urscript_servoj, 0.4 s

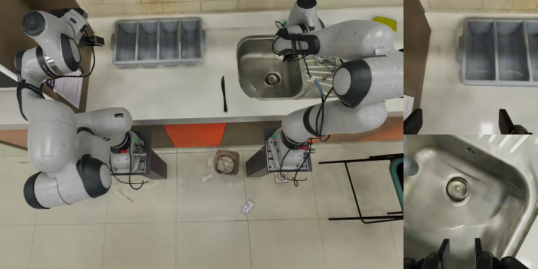R joints 16 -16 -12 -154 -11 138 76, 399 -398 178, 1 -7 -100, -89 -45 2, 33. L joints 9 -63 3 -164 -3 127 11, 343 477 381, 45 0 -89, 2 -100 1, 89. Camera -291 13 1241, 26 1 -96, -2 -100 -1
servoj([0.2848, -0.2722, -0.2075, -2.6875, -0.1898, 2.4135, 1.3221]) # right
rq_move(159) # right
servoj([0.1591, -1.1076, 0.0537, -2.8561, -0.0495, 2.2098, 0.1833]) # left
rq_move(0) # left

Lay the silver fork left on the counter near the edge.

servoj([0.2120, -0.1826, -0.2795, -2.6101, -0.1656, 2.4344, 1.3305]) # right
rq_move(161) # right
